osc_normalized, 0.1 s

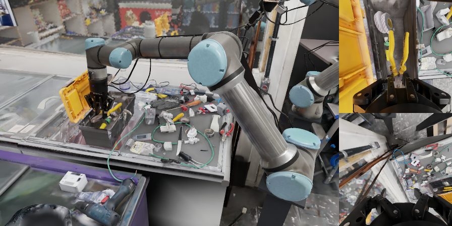R 379 -231 418, 50 0 -87, 2 100 1, 88. L 761 492 136, -4 13 -99, -96 -26 0, 30. Camera 26 1079 708, 46 -71 -53, -84 -54 0

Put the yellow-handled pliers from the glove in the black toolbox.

[0.000, 0.000, 0.000, 0.000, 0.000, 0.000, -1.00, 0.001, 0.000, -0.036, 0.000, 0.000, 0.000, 0.99]
